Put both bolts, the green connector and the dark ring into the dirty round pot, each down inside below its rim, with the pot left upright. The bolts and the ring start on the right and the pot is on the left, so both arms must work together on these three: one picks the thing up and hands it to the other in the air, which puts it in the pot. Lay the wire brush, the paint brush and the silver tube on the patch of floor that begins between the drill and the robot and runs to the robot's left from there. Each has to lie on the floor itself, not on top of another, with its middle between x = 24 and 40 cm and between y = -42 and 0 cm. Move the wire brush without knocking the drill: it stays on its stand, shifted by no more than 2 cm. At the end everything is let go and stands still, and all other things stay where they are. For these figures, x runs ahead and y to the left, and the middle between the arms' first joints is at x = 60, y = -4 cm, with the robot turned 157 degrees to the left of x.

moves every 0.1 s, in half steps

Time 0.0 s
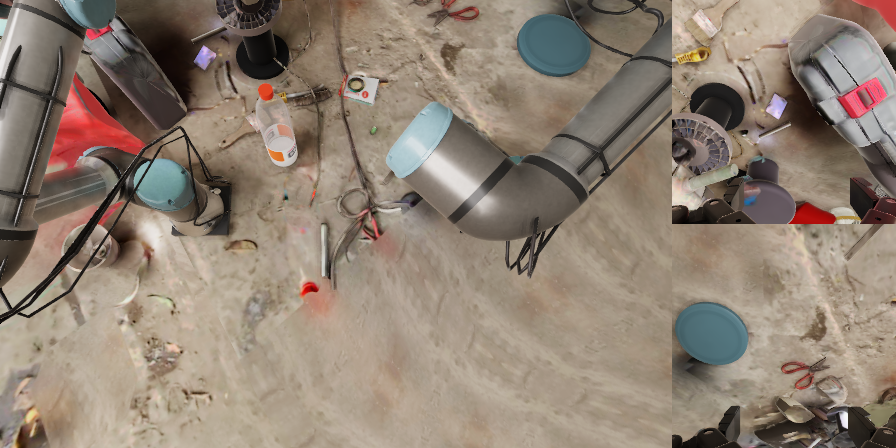C574 R623638425501586551400502497087 L388641421500587549400501498087

R474522502497510504485 L510516493495506503467
R451542504494522505485 L520534486491510504467
R414572506489536510485 L537562475482520509467
R388594508486548513490 L552586466475528512490
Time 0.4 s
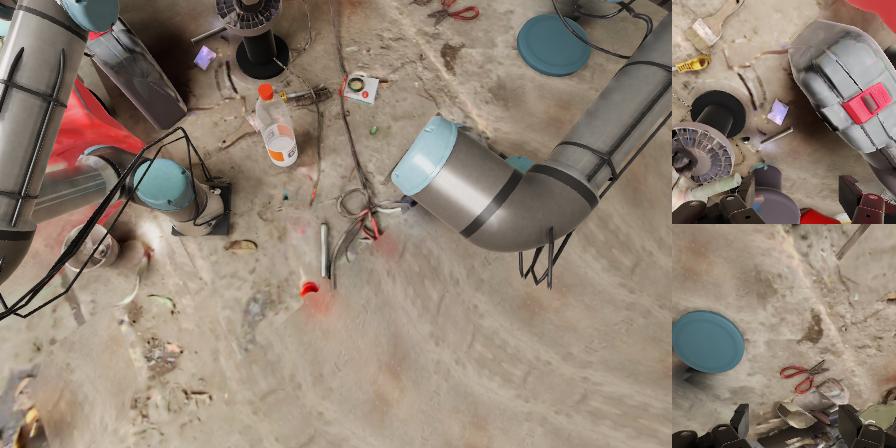C574 R618642425502587549400500505074 L390645419501589546400500502065

R362616509486558516500 L563606456469534515482
R347630510484564517500 L569620451466538517500
R336638511482570518500 L572630447462540518500
R329644510480572519500 L571634445463542520500
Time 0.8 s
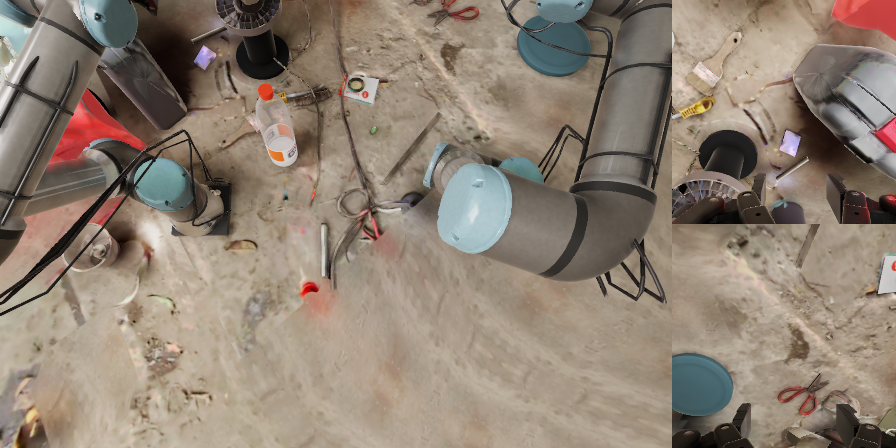C574 R600657427507591541405494531072 L398659414500594533402494517054

R325646512480574519500 L571638445461542521500
R323648511480574519500 L569640444460542519500
R320650510480574519500 L569640444460542519500
R320650510480574519500 L566640443460544519500
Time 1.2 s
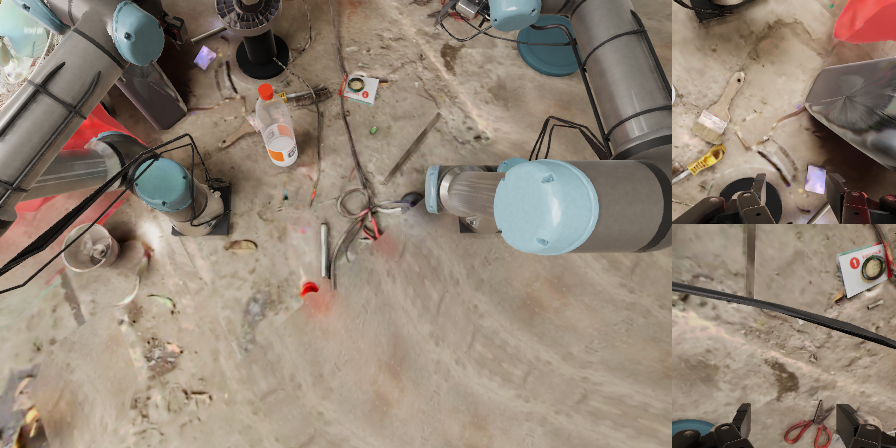C574 R579675428510595530420490559072 L407675407497598518407491535054

R320650510480574519500 L564640444460544519500
R322650509480574519500 L564640444460544519500
R320648510480574519500 L562640445460542519500
R320648510480574519500 L561642443460542519500
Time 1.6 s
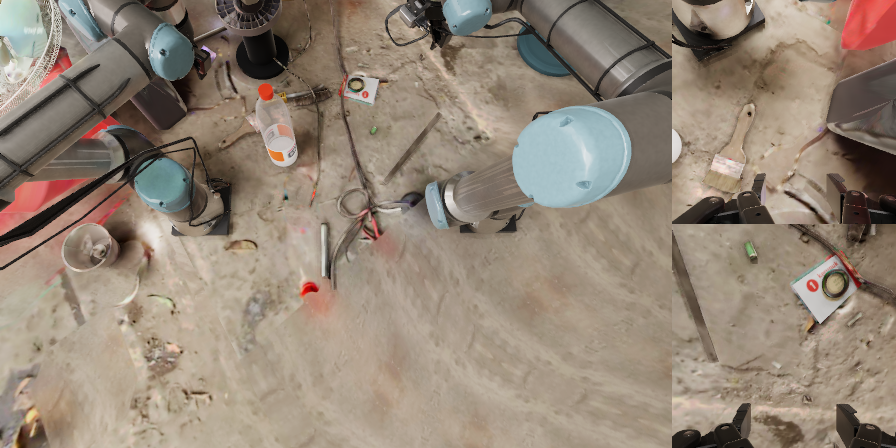C574 R558693430510598518443491581072 L415692401491600502416491553054

R320648510478574519500 L564640444460542519500
R320648510478574519500 L564640444460542519500
R325648510480572519500 L562638445462542518500
R329650510480570519500 L560636446462542518500
